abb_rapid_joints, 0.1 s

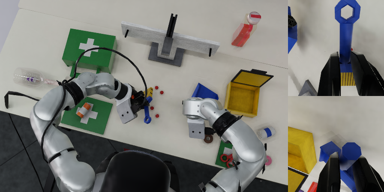R joints -88 -49 84 5 -32 -40 77, 306 -142 52, 25 -31 -92, -8 94 -34, 14. L joints -78 61 -86 14 -8 -43 -37, 267 45 71, -6 -68 -73, -49 65 -57, 13. Camera 74 -2 940, 25 6 -97, 24 -97 0
T_ROB_R: MoveAbsJ [-88.1,-49.4,84.4,4.9,-31.8,-39.9,77.3], vmax, fine, tool0;
T_ROB_R: g_MoveTo 13.7;
T_ROB_L: MoveAbsJ [-78.4,61.1,-86.0,13.5,-7.9,-42.7,-36.9], vmax, fine, tool0;
T_ROB_L: g_MoveTo 13.4;

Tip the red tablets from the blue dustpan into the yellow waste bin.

T_ROB_R: MoveAbsJ [-91.1,-50.0,87.3,5.2,-26.8,-33.5,76.7], vmax, fine, tool0;
T_ROB_R: g_MoveTo 0.0;
T_ROB_L: MoveAbsJ [-75.7,60.2,-84.9,17.0,-17.2,-41.0,-38.3], vmax, fine, tool0;
T_ROB_L: g_MoveTo 0.0;
